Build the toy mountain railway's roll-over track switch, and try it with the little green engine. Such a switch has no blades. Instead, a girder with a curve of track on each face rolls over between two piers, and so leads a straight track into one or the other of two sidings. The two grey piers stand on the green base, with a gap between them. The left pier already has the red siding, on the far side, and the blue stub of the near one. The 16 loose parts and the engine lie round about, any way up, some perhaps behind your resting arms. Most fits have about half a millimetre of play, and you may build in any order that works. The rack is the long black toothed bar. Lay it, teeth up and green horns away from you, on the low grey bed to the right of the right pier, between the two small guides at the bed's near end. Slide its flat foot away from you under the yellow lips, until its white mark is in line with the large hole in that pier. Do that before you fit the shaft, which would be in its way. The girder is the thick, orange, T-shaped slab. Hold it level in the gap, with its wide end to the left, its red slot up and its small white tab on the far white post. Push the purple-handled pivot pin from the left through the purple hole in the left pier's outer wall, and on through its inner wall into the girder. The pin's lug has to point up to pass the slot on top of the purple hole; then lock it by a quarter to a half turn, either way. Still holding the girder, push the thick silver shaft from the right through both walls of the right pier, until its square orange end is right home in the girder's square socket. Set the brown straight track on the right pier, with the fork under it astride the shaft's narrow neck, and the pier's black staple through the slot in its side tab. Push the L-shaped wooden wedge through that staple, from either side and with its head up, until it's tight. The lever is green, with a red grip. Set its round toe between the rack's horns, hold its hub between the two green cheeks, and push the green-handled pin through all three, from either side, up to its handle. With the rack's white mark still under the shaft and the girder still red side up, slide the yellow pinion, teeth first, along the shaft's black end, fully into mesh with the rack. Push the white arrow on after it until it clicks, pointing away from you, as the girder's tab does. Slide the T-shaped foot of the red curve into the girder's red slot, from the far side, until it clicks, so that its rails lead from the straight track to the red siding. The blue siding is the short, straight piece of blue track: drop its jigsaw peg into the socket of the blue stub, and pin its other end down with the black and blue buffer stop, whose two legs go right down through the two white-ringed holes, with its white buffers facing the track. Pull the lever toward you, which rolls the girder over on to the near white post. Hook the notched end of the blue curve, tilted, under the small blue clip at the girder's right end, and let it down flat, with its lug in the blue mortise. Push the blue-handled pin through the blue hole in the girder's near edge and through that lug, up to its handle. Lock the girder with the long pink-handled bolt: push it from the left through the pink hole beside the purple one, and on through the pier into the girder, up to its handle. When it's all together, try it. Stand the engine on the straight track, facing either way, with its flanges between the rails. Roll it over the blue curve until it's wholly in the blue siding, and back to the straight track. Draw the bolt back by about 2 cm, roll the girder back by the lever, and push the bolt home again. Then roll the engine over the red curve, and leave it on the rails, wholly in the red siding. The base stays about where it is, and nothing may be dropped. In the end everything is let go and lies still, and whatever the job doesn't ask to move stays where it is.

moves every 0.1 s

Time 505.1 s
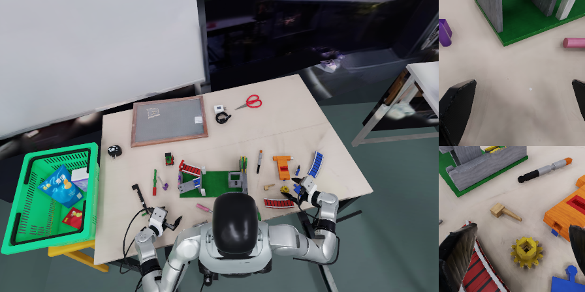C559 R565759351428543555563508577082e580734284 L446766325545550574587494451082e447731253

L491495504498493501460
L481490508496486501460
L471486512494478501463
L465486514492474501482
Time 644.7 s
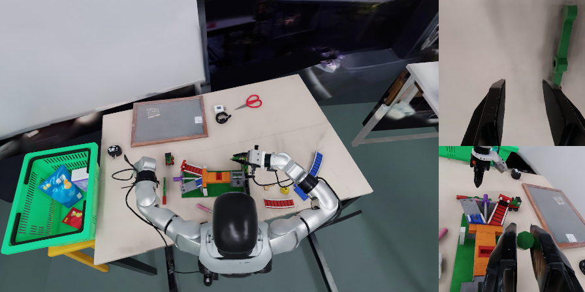C559 R507714361407528524514465593013e581707316 L423763352501600502600499506031e436707319

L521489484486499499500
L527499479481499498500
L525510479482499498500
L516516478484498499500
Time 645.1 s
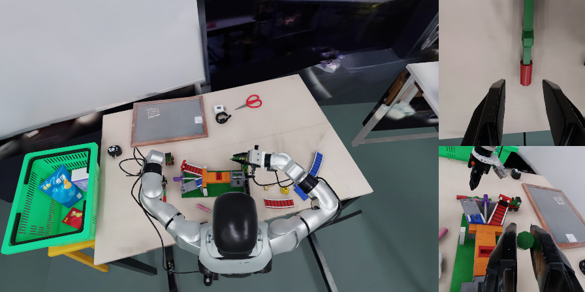C559 R507714361407528524514465593013e581707316 L433761347503599484600497505031e441702324

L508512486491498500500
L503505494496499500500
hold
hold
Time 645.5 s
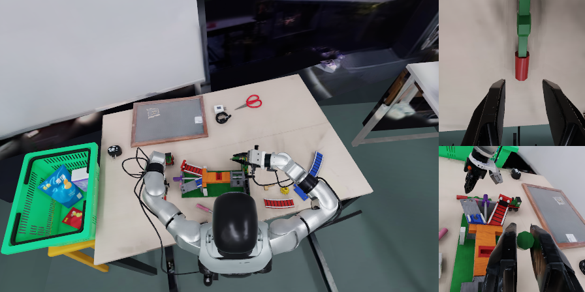C559 R507714361407528524514465593013e581707316 L434763344504597478600497507031e442703325

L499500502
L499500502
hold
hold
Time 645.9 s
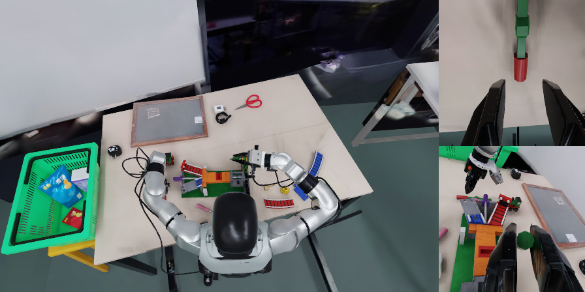C559 R507714361407528524514465593013e581707316 L434763344505597478600497507031e442703325

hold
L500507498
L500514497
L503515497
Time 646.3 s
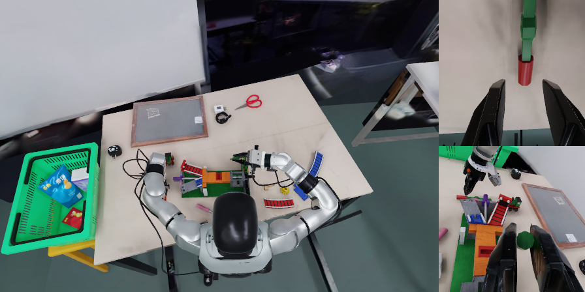C559 R507714361407528524514465593013e581707316 L433766343502597477600499506031e442704325

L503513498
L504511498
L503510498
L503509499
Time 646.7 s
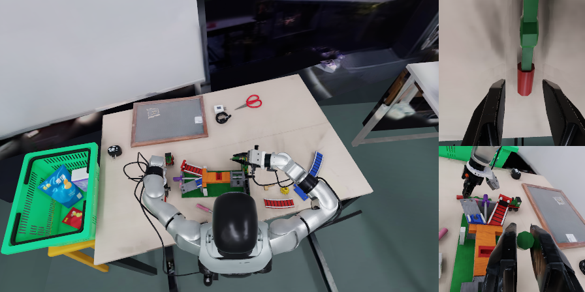C559 R507714361407528524514465593013e581707316 L434769342503597478600499506031e441707324

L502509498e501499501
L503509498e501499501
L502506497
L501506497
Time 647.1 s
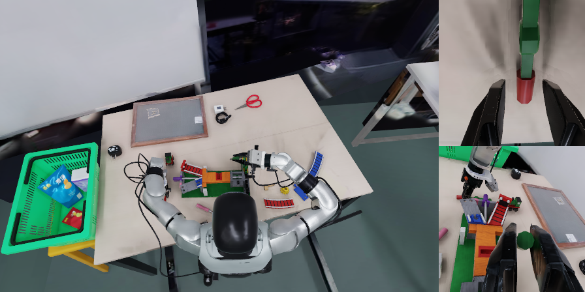C559 R507714361407528524514465593013e581707316 L434772342503598478600498506031e441706324

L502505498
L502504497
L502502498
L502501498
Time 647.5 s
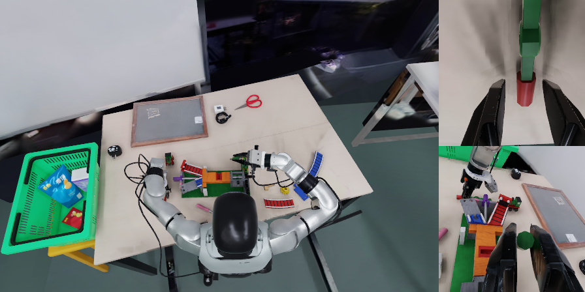C559 R507714361407528524514465593013e581707316 L434773342503598478600498506031e441707324

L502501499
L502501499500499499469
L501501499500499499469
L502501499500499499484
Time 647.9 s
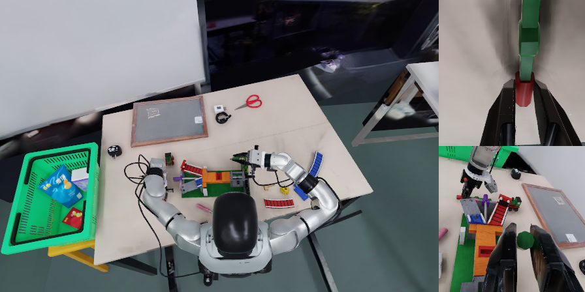C559 R507714361407528524514465593013e581707316 L434773342504598478600498506014e441707324

L501501499500499500487
L500500499499499500487
L500500499499500499487
hold
